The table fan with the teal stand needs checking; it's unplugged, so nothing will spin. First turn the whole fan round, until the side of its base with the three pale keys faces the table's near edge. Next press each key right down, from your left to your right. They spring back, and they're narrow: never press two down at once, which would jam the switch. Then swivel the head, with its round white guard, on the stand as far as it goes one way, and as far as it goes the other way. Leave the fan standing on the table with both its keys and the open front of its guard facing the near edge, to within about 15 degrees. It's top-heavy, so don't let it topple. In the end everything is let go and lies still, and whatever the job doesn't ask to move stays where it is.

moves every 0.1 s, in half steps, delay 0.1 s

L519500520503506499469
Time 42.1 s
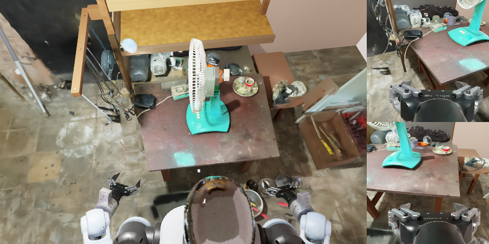C561 R599787333482559579597499523104e583745188 L434786335523560576596499472104e437746192

L537500543504512495469
L547500557506516495477e428520543
L549500557506516495492e425514546
L551504551504516495500
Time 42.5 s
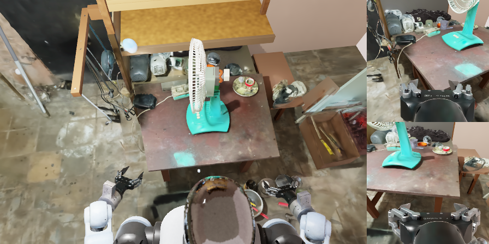C561 R599787333482559579597499523104e583745188 L443785345532557576593497463074e429750199

L533504535504510495500
L532502537504510495500
L541502548504512495500e447514555
L549498557506516495500e437514566
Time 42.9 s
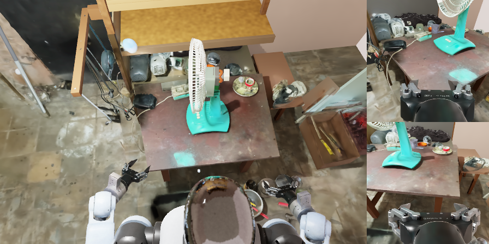C561 R599787333482559579597499523104e583745188 L451785354540553574589495455074e421754208

L533504535503512497500
L530502537503510497500
L542502547504512495500
L550500555506516494500e456514574
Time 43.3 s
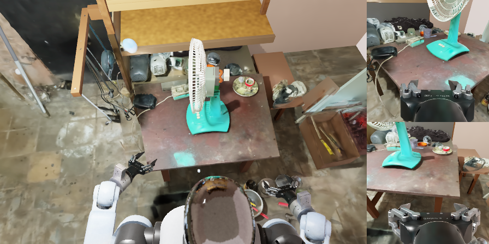C561 R599787333482559579597499523104e583745188 L458785363548550572585495447074e413757219

L532502537503512497500e457498551
L529506536503510499500
L544502547504512495500
L550502555504516493500
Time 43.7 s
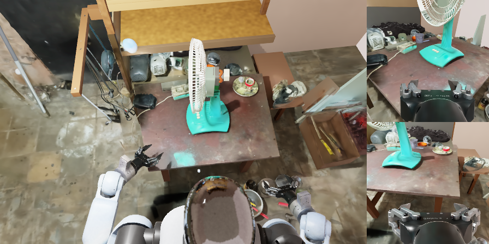C561 R599787333482559579597499523104e583745188 L465786370555547569580494441074e407759229

L532500539503510497500e474500557
L530502539503510497500e474496557
L543504545505514497500
L548504555506516495500
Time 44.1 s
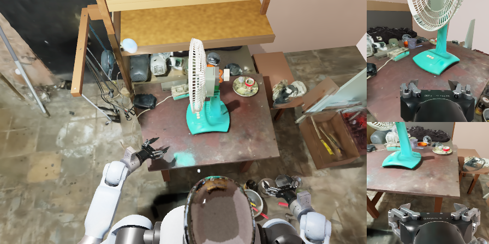C561 R599787333482559579597499523104e583745188 L473785379562543565574493433074e404761242

L532502537503510497500
L530502539503508497500
L544502547504514495500e503508570
L547502557506516495500e508508582
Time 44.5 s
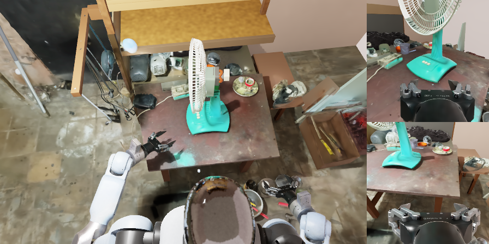C561 R599787333482559579597499523104e583745188 L483786388570538560567493426074e405764256

L530504539503510497500
L532504539503508497500
L544504547504512495500
L550500555504516495500
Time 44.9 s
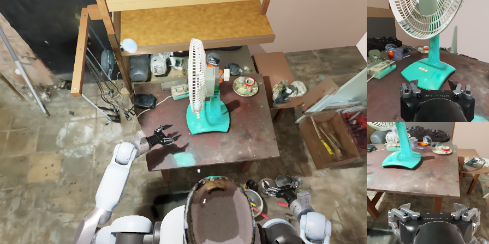C561 R599787333482559579597499523104e583745188 L489786396576535556561494421074e407765268

L530502539503510499500
L530502539503508497500
L545504545504514495500
L552504554506516495500
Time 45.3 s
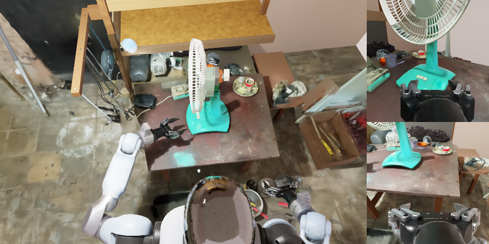C561 R599787333482559579597499523104e583745188 L497786404581531549553495416074e413766280

L530504539503508497500
L530506537501508496500
L543506543503512497500
L546504548505512497500
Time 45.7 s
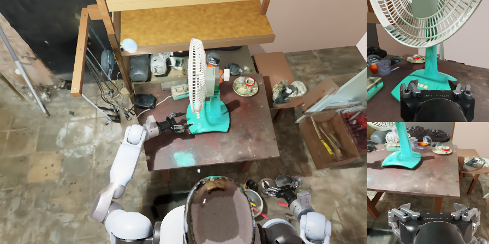C561 R599787333482559579597499523104e583745188 L507786413587526542544496411074e420766294

L534502538503510497500
L527508529501508498500
L524506522503508499500
L522506517503508499500
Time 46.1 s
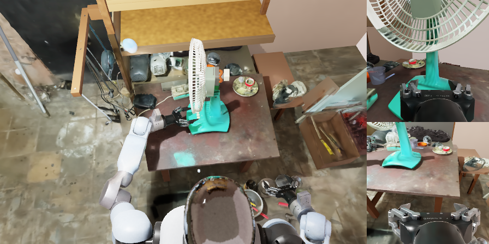C561 R599787333482559579597499523104e583745188 L514786419590523536538498408074e427763304

L517506514501506498500
L515504513
L513504510501504498500
L512502508
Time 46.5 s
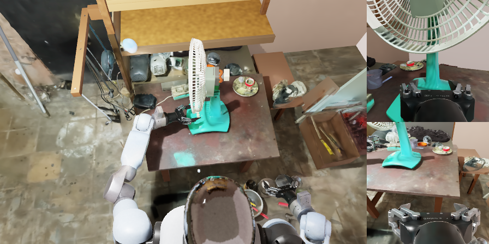C561 R599787333482559579597499523104e583745188 L516787422591522534535498406074e430762309

L510504507500504500500
L511502505
L510502507500502500500
L507502504
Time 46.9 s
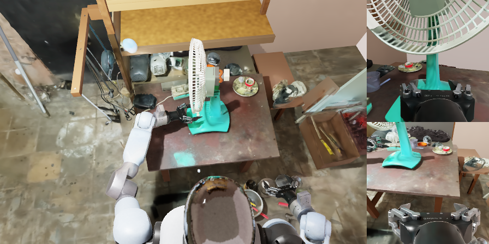C561 R599787333482559579597499523104e583745188 L518787423592521532533498406074e433761312

L502502501
hold
hold
L525508506500502500500
L548512513500504500500
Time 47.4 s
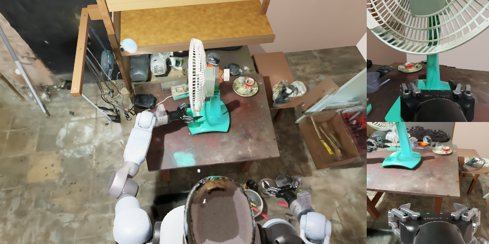C561 R599787333482559579597499523104e584745188 L519788424592521532533498406074e434760314

Re528472490 L566514516500506500500
Re538464487 L566514518
R499504497 L540512512
L540512512500502500500
